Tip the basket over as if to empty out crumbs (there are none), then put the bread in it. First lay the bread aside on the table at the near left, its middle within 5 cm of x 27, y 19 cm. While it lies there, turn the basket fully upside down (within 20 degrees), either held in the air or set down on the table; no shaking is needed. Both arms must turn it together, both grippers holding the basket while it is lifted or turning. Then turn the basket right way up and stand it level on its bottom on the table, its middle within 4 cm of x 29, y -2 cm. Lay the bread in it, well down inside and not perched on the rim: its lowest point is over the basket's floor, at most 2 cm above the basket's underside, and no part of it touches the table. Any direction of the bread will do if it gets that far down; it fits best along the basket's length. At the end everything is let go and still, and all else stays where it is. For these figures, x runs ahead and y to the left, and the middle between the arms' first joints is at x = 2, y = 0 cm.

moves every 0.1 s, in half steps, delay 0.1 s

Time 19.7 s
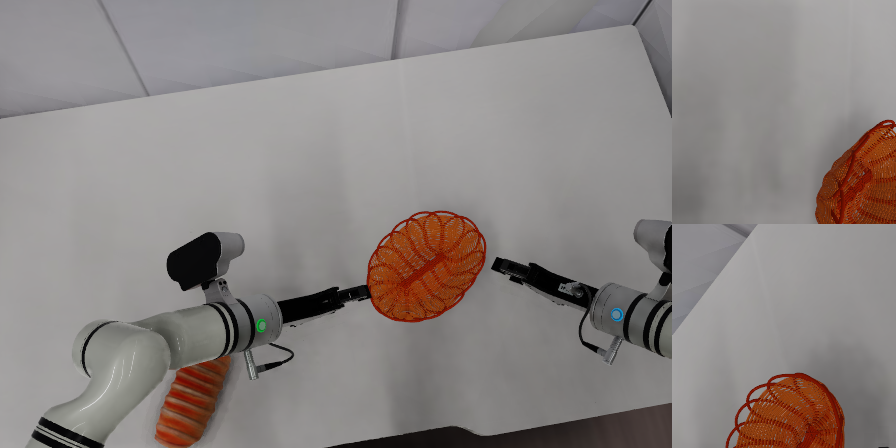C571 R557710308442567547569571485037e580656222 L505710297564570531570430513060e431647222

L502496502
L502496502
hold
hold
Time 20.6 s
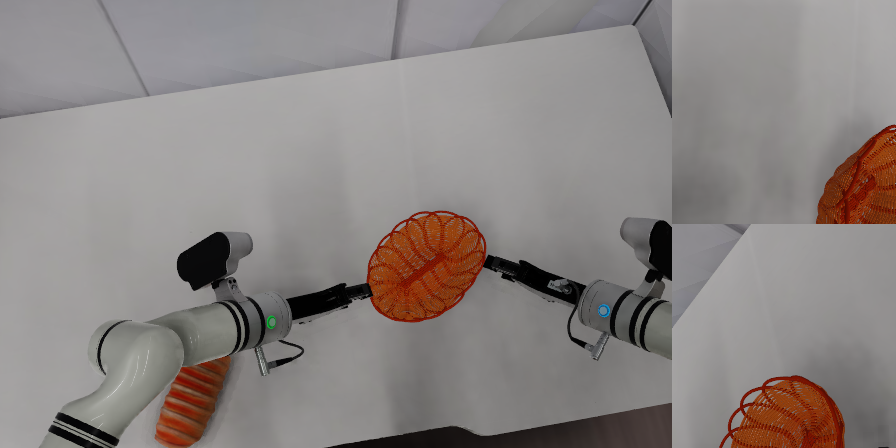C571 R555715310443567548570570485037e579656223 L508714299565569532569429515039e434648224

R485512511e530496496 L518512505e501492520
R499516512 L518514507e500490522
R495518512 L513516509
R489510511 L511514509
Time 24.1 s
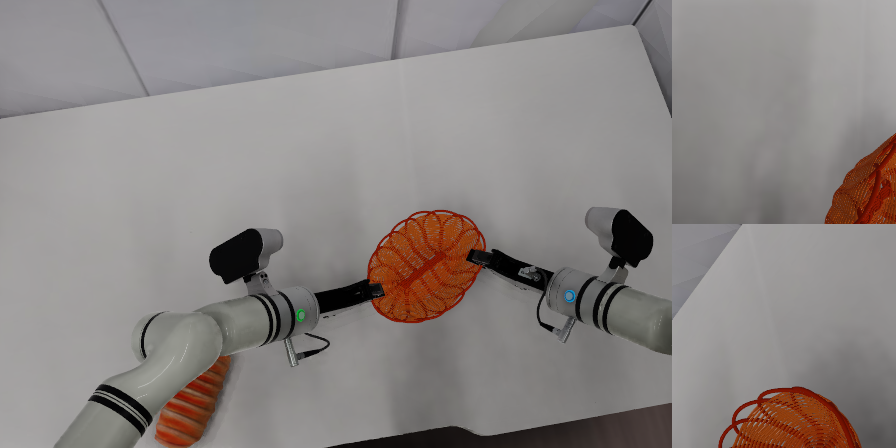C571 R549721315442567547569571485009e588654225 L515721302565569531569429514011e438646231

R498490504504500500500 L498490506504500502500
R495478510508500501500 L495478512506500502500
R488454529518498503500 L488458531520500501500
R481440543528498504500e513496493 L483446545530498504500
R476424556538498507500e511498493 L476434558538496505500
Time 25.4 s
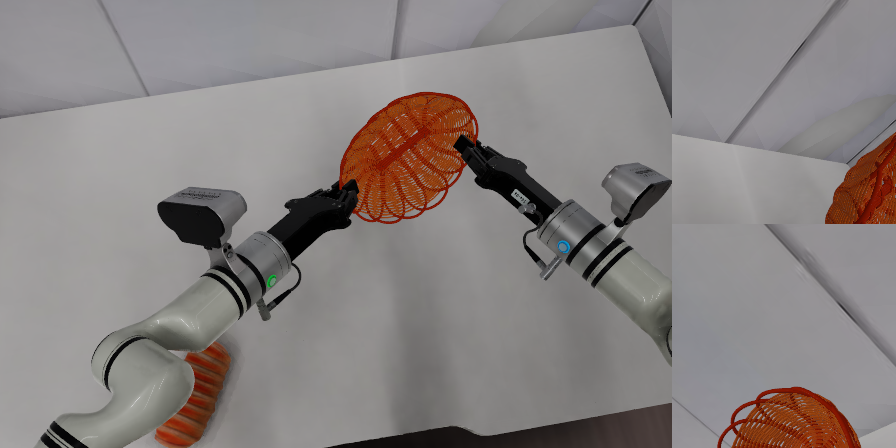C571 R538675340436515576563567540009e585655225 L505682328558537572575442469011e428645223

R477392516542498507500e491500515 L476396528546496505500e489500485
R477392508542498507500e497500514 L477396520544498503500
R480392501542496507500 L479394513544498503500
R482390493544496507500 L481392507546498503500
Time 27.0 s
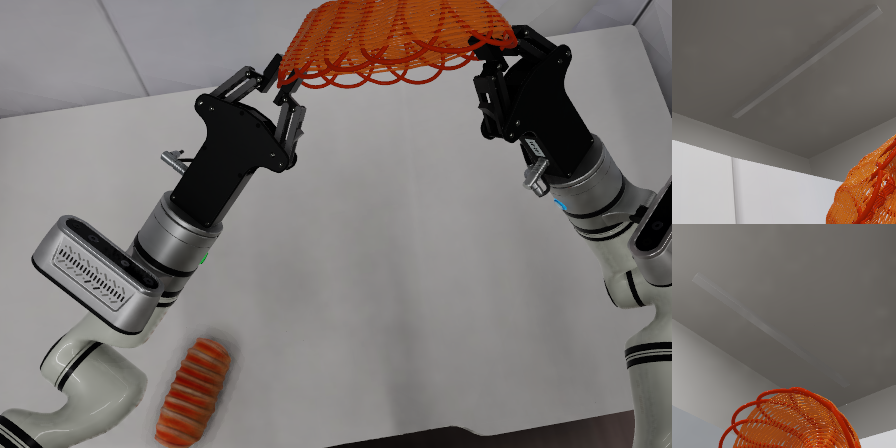C571 R527596319439427531558486581009e577654240 L493607319557446561579518442011e418637225

R493454429544500505500e508490527 L496442440546502505500
R493464427544500505500e514488527 L496450436546502505500
R495472427542500503500 L498458436546504505500
R495482427544500503500 L499468434546504505500
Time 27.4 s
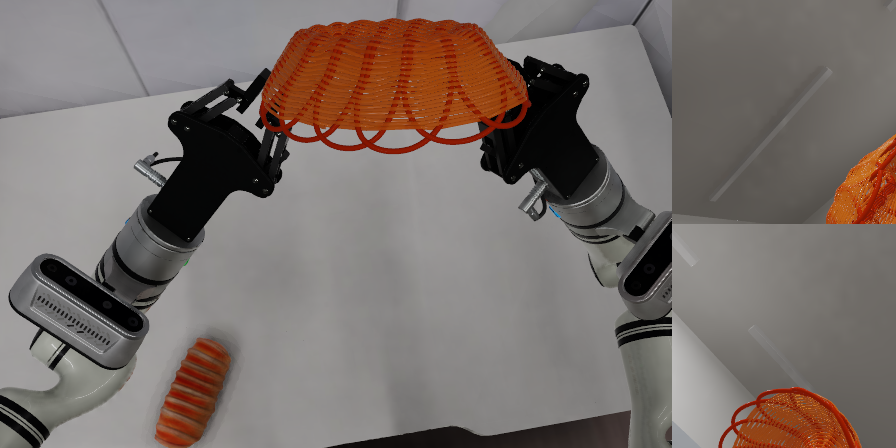C571 R526588303442419507559464572009e577652245 L491596307560431541578539451011e419636229

R495488427544502505500 L499474432546504505500
R495496429544502505500 L499482434546504505500
R495504429544502505500e507480537 L499488434546504505500
R494512437540500503500e511476539 L500498440542504505500
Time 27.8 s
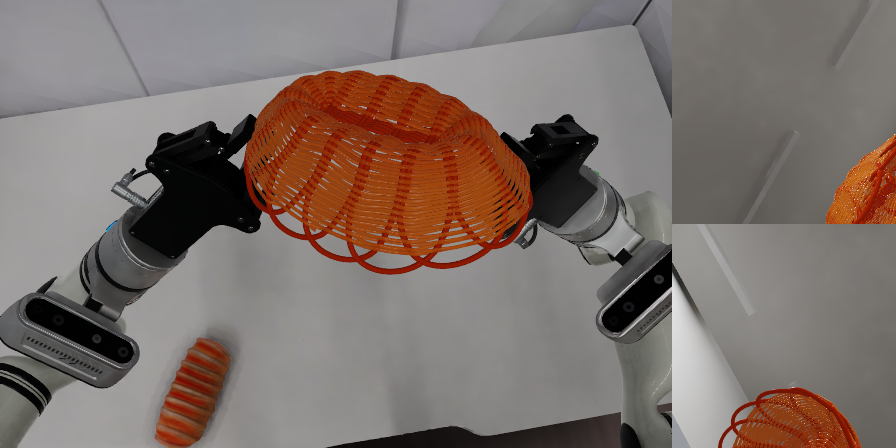C571 R525586288445418482562446556009e576649251 L490592295563424517576555465011e422635235

R496518446538500503500 L500504446540504507500
R497518460532500502500 L501508458532504506500e521476542
R496516468524500502500 L500508466526504504500e519476537
R497512482516502501500 L502506478516504503500
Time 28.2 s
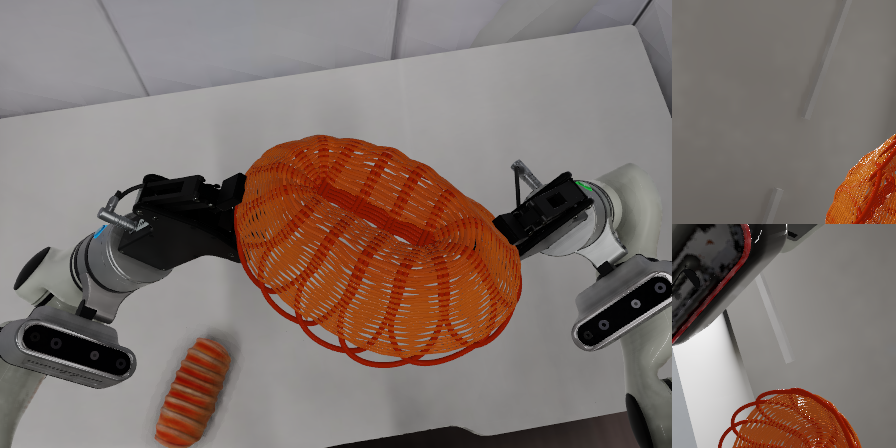C571 R524590278447424462564435541009e576645258 L489593286565424497574564480010e426632242

R497508490510502501500 L503504486510504503500
R498504498e513490511 L503504492
Re514492507 L504502494
R500500506 L504502498
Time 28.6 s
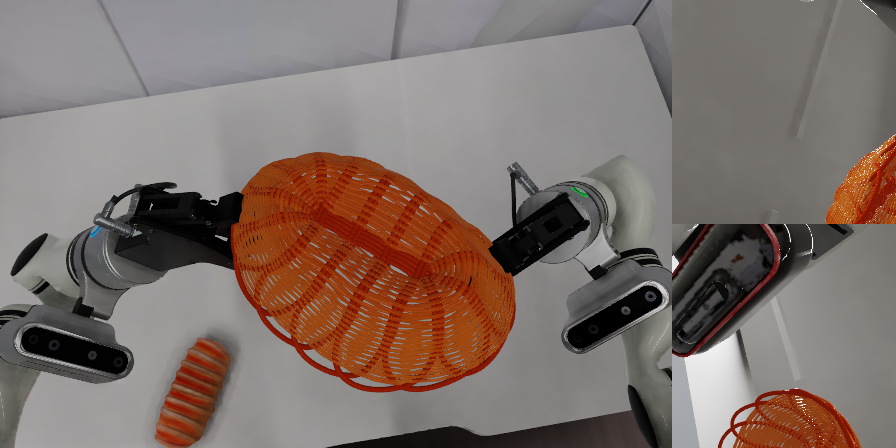C571 R523591275448426457565434537009e576643260 L489593283566425492573566483010e428630245

R500500506 L504502498
R498500506 L504502498
R498500506 L504502498
R498500506 L502502496
R498500504 L502502496
R498500504 L502502496
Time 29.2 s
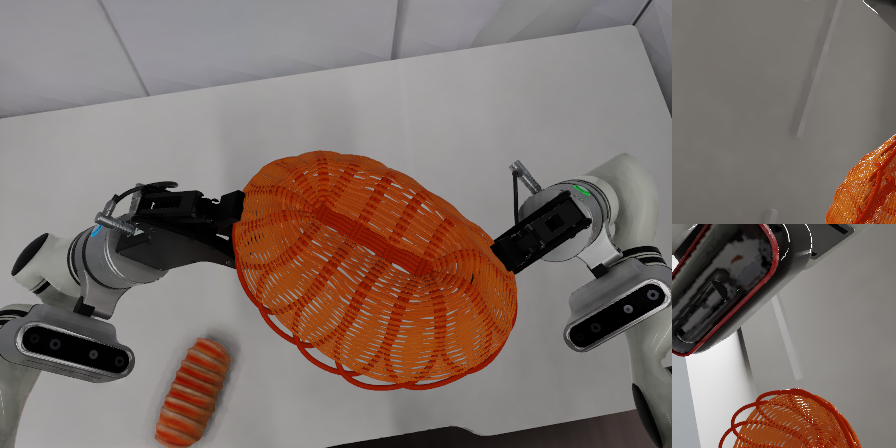C571 R524591275448426457565433537009e577643260 L489593284566425492573566483010e428630245

R498500504 L502504496
R498500504 L502504496
R497498508496500498500 L502502500498500500500
R497494512492500497500 L502500504494500500500
R494488522486500497500 L499496514486502499500
R494484532478502496500 L498494524480502499500
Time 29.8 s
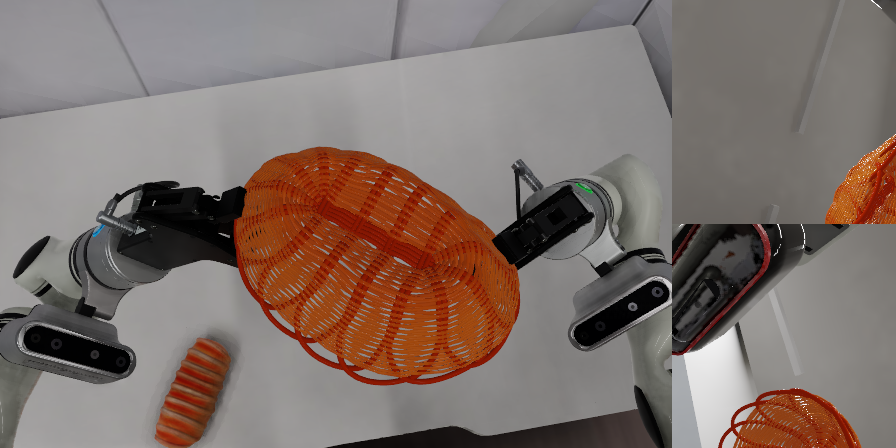C571 R524590277447425460564434539009e578644259 L489593285566425494573565481011e427631244

R493480546470502496500 L496494536472500496500
R490480555464502496500e522516471 L495496544464500496500
R487486565458500495500e524514470 L492502552458500495500
R489492571454500493500 L494508558456500495500
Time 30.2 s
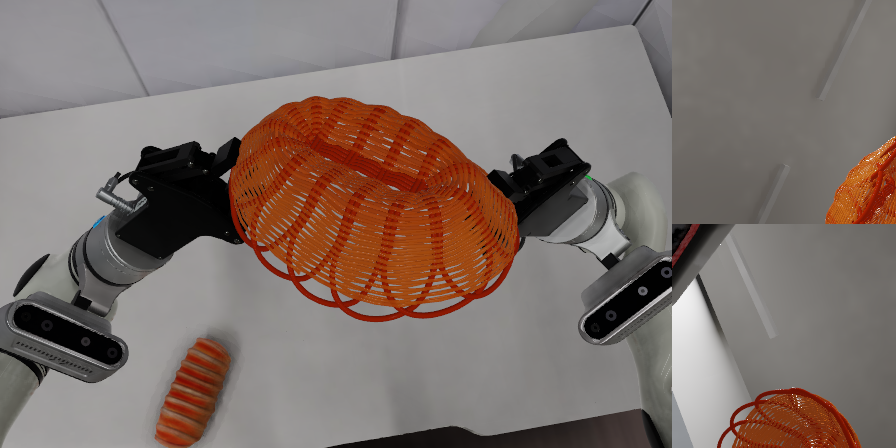C571 R523586286446419477562442553009e580647254 L488591293563423510575557467011e423632239

R489500575455502491500 L494518560456500495500
R489508575455502491500 L494524558456500493500
R489518575454502493500 L492532556454500493500
R489526573454502493500 L492536554454500493500
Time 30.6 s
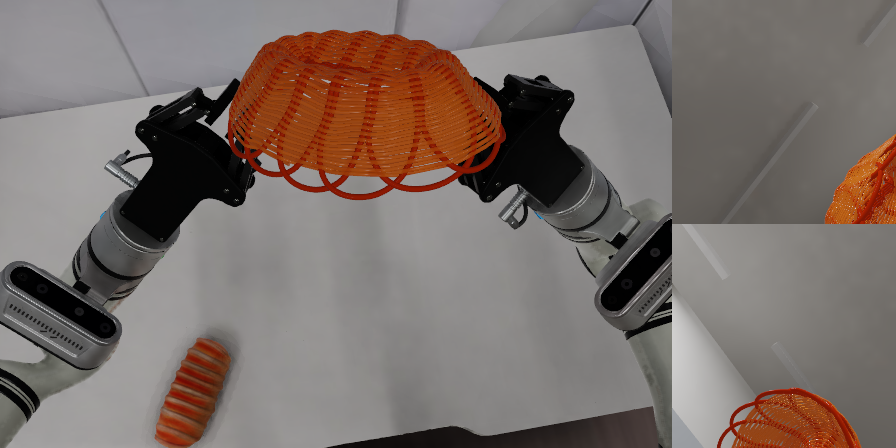C571 R521585301441419503560459569009e584649247 L487595306560428535577541451011e418633233

R487536569454500493500 L493544550454500493500
R489544567454500493500 L493550548456500493500
R488554563454500493500e530500474 L493558544456502493500
R490558559456500493500e534498478 L495562540454502493500
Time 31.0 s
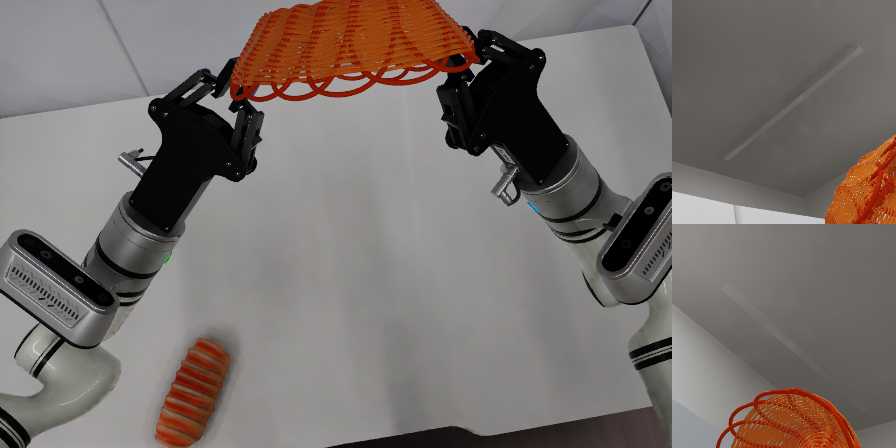C571 R519592315438427529558481579009e587651241 L485604317557440556579519442011e415633228

R492568554457500491500 L496568532454500493500
R491572549457500491500 L496572528454500493500
R491582543455500491500 L496580522454500493500
R491584537457500491500 L497582518456500493500
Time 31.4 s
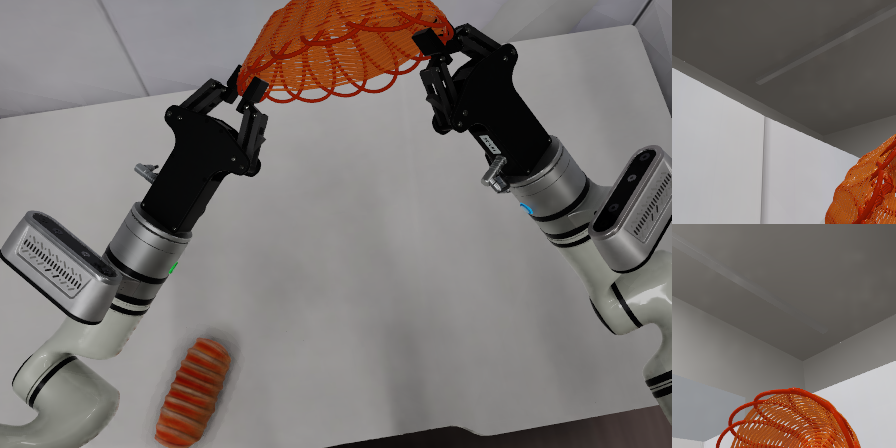C571 R518606327434443550558505582008e593651236 L484619324554459573579496439011e412633223

R494592530457500491500 L497586510455500491500
R494594524456500493500 L498588504455500491500
R495600514456500493500 L500590496455500491500
R495602508456500493500 L501592492455500491500
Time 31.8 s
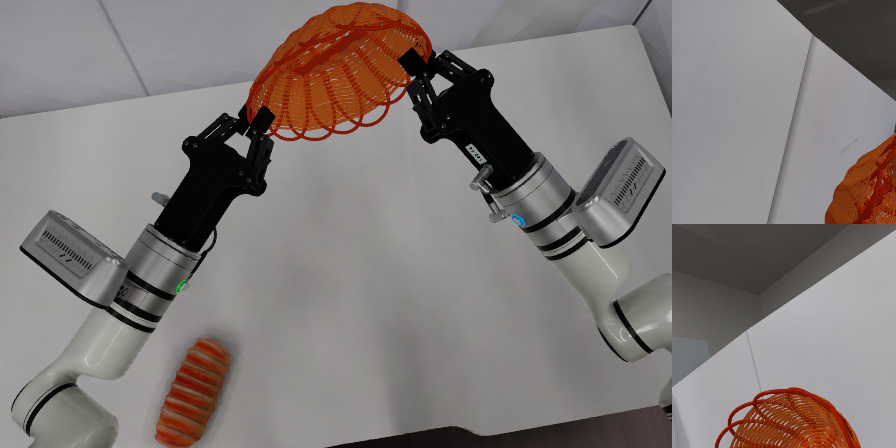C571 R517625333432465565559527576008e598650232 L484638326553482583578474444011e410633218

R498606498456498493500 L501594482455500491500
R499606492456498493500 L502594476455500491500
R499608482456498493500 L504594468455498491500
R500608476456498493500 L505592462455498491500e513524455
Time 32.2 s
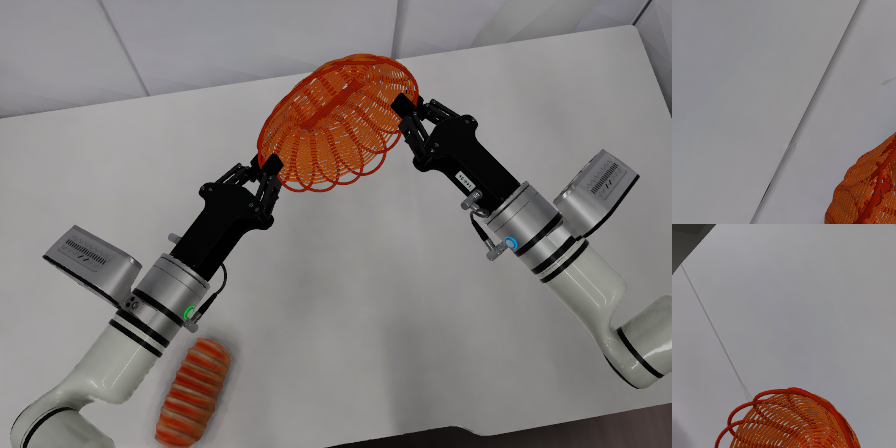C571 R517647334431491572561548564008e604647230 L485658322553507585577454456011e410634213

R500608464456498493500 L505594452455498489500
R503606458456498493500 L506592446455498489500
R504606448456498493500 L508590438455498489500
R504604442456498493500 L511588433453498489500
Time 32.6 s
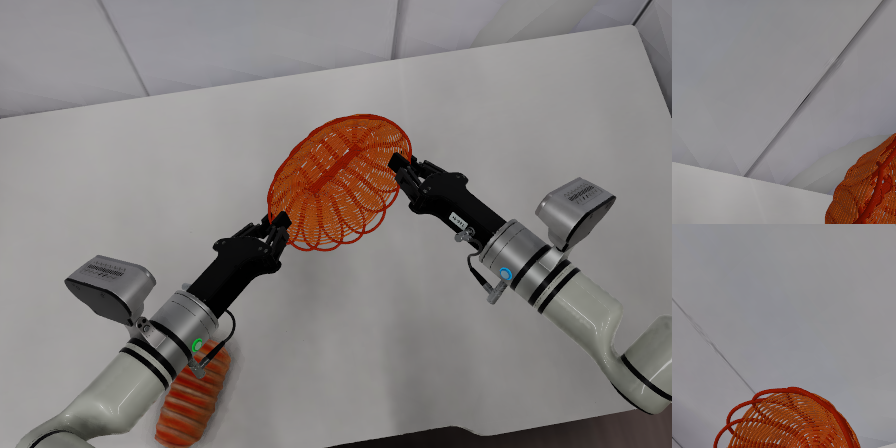C571 R518670327431518570563562546008e610643230 L486678312554531578575439473011e414640202

R507602434456500493500 L511586425455498491500
R507598428456498493500 L512582421457498491500
R507592422458498495500 L512574417457498491500
R507586422460498495500 L510568418458498493500
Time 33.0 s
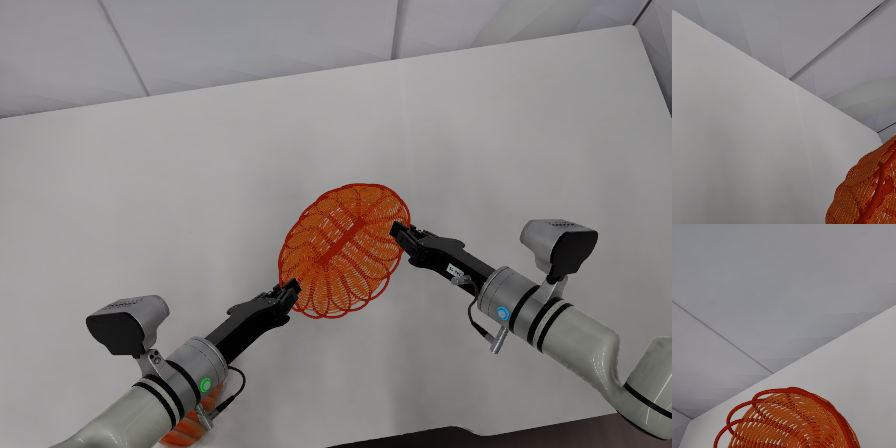C571 R520692313433543560567570524008e614639232 L488697296556552565571430496011e421645194

R505576424464500496500 L509560422464498494500
R505566428466500496500 L509554426466500494500
R505558434470498498500e508482527 L509546434470500494500
R502550440474498498500e506484526 L506540440474498494500e515506483
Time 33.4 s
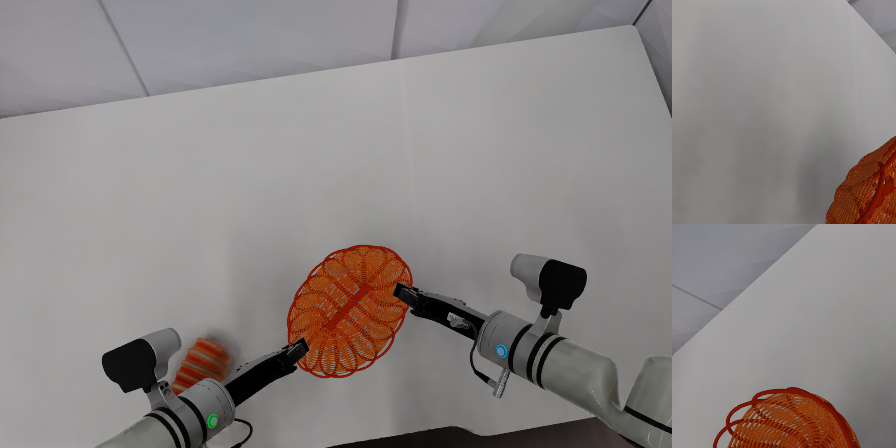C571 R522708298435560547569572505008e617636234 L490709280558565550569429514011e422645190

R501540452482496497500 L505534452478496494500e519508481
R501538460484498499500 L507532458480496495500
R500532472490500499500 L504528472486498495500
R497528480492500499500 L503524480490498495500
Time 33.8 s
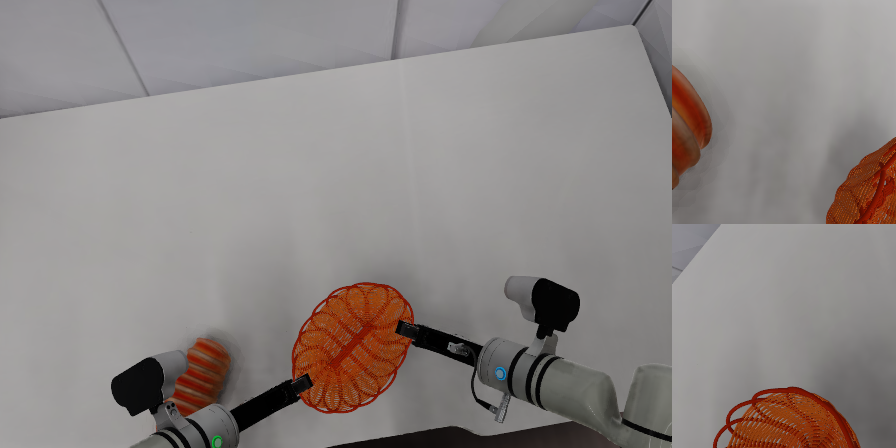C571 R523717289436567538571570496008e617634237 L492717271559570541567430524011e424646188

R497518488 L503518490494498498500
R496510496 L502510496
R496504500
R494500498
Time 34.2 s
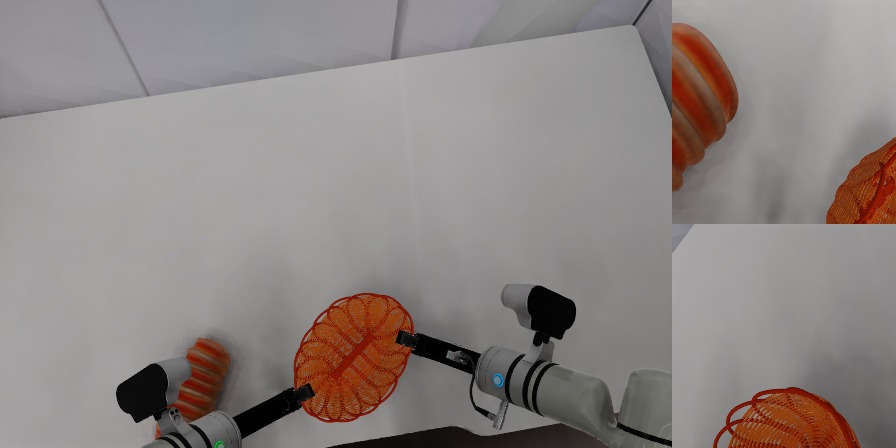C571 R523721287437568536571570493008e616635237 L492720269559571539567430526011e425646189

R496498498
R496498498
R496498498
R496498498
R496498500
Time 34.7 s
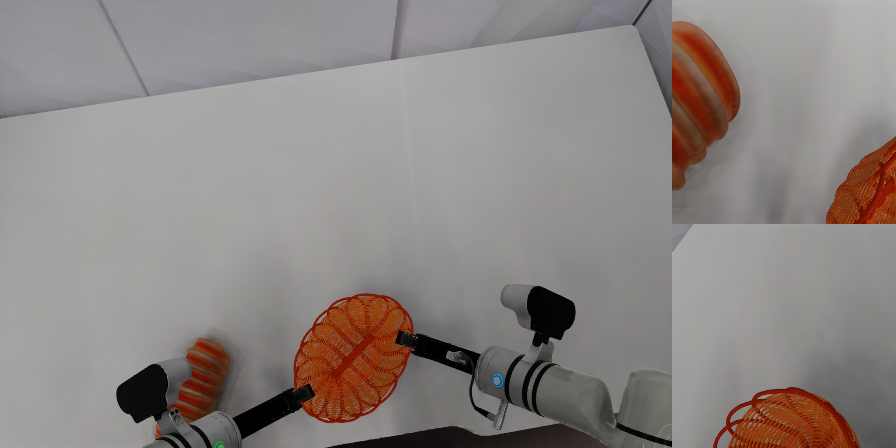C571 R523721287437568536571570494008e616635237 L492720269559571539567430526011e425646189

R496498500
R496498498
hold
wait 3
R498500500500500502528 L500500502500500500540
